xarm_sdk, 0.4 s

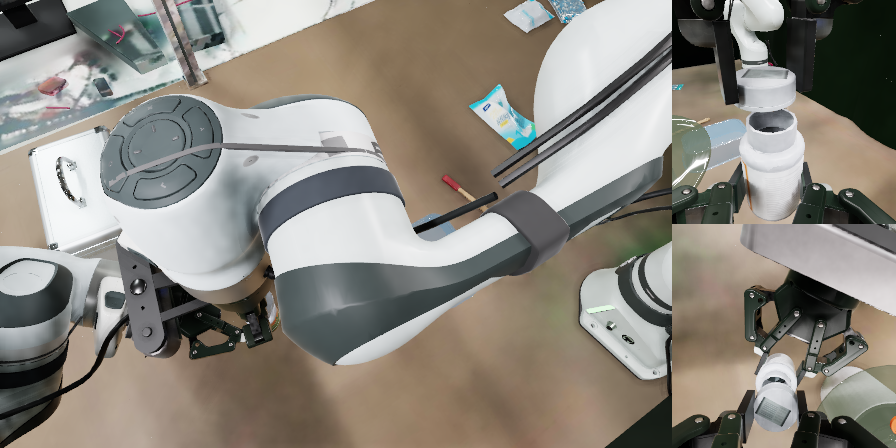R 276 106 339, 2 1 -100, 98 -18 1, 38. L 276 108 252, -53 -77 -36, -82 57 0, 45. Camera 115 84 880, 34 -21 -92, -50 -86 1
right.set_servo_cartesian([276.4, 105.9, 338.9, 179.2, -1.0, 79.9])
right.set_gripper_position(364)
left.set_servo_cartesian([275.6, 108.4, 251.8, 179.9, -68.7, -124.5])
left.set_gripper_position(431)

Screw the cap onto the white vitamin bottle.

right.set_servo_cartesian([274.8, 108.2, 333.3, 179.6, -0.5, 79.9])
right.set_gripper_position(0)
left.set_servo_cartesian([275.5, 108.3, 252.0, 179.8, -68.7, -124.5])
left.set_gripper_position(53)
